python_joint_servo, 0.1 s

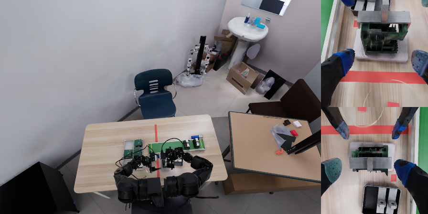R joints 38 42 -70 86 33 41 -36, 243 -57 101, 0 47 -88, 100 -1 -1, 70. L joints -33 -22 73 47 -4 -41 -29, 245 -14 57, -1 -86 -52, -100 1 0, 76. Camera -148 -29 1396, 57 -1 -82, -7 -100 -3
right.servo_j([0.667, 0.727, -1.222, 1.494, 0.583, 0.716, -0.622])
right.gripper.move(0.070)
left.servo_j([-0.579, -0.389, 1.279, 0.815, -0.064, -0.707, -0.507])
left.gripper.move(0.076)

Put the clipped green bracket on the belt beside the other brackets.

right.servo_j([0.589, 0.767, -1.181, 1.623, 0.697, 0.432, -0.764])
right.gripper.move(0.076)
left.servo_j([-0.476, -0.626, 1.148, 1.155, -0.281, -0.677, -0.256])
